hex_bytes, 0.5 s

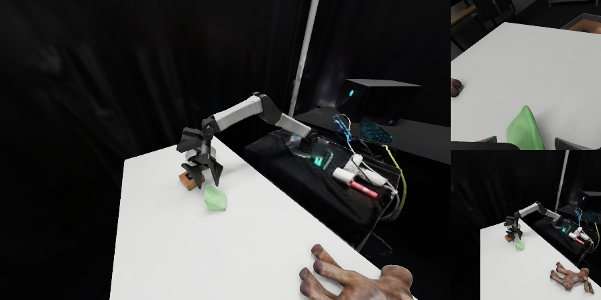R -85 376 329, 0 43 -90, -91 38 18, 74. Camera 458, -3 55 83, 100 5 0

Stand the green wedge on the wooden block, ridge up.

78A83490B806805807016
